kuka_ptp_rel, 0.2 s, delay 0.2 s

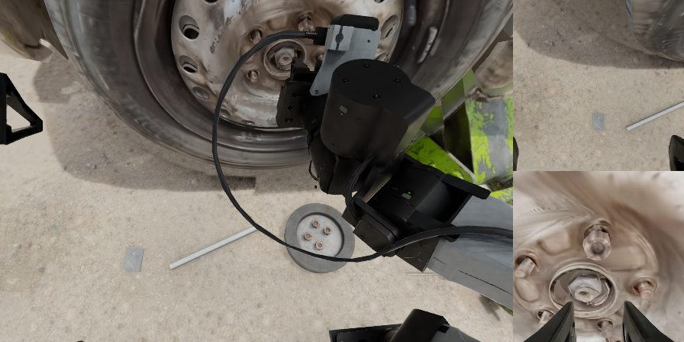R joints 37 68 47 14 36 10, 363 -97 453, 100 3 -9, 2 -99 -10, 32. L joints 13 77 99 -84 7 12, 275 289 454, 48 -2 -88, -2 -100 1, 98. Camera 55 7 699, 50 -7 -86, -8 -100 4

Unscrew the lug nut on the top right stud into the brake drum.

R: PTP_REL {A1 -0.68, A2 1.39, A3 0.52, A4 1.25, A5 -0.58, A6 -0.16}
R: GRIP(33.0)
